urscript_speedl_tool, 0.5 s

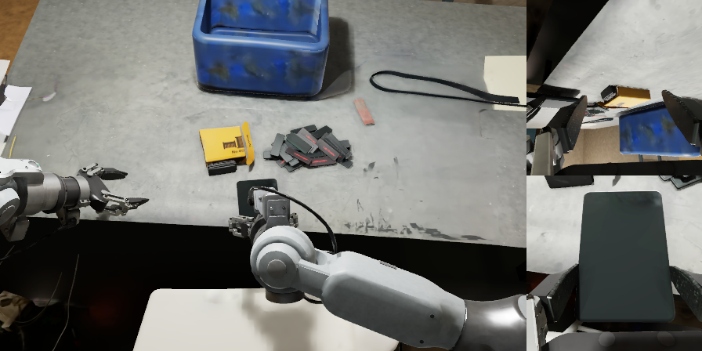R 23 820 437, -7 79 62, 99 0 10, 90. L -234 764 471, 56 66 49, -66 0 75, 74. Camera 850, 3 83 55, 100 -4 0

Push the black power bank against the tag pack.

speedl(in_tool([0.014, -0.105, 0.031, 0.12, -0.01, -0.15]), a=5) # right
rq_move(62) # right
speedl(in_tool([0.000, 0.000, 0.000, 0.00, 0.00, 0.00]), a=5) # left
rq_move(65) # left
